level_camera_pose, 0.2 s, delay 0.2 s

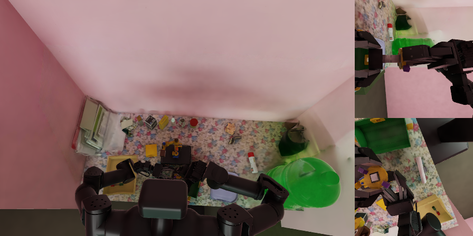R 16 1184 176, -43 90 8, -78 -41 47, 45. L -14 1244 181, 97 -5 -24, -24 1 -97, 40. Camera 1399, 0 92 40, 100 -1 0
R504796294457590508422459547045 L497811295597495476476501403040

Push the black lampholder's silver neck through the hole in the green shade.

R505793294457590508422459547000 L497811295597495476476501403000
